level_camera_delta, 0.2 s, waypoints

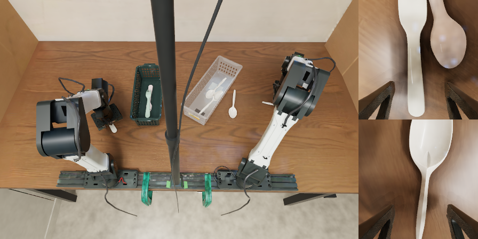R 442 812 529, 14 99 -3, -22 1 -97, 59. L -307 819 431, -8 99 14, 84 0 54, 59. Camera 838, -1 88 48, 100 1 0

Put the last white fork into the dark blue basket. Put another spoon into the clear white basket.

R508514491497504499501 L495505499500497501501
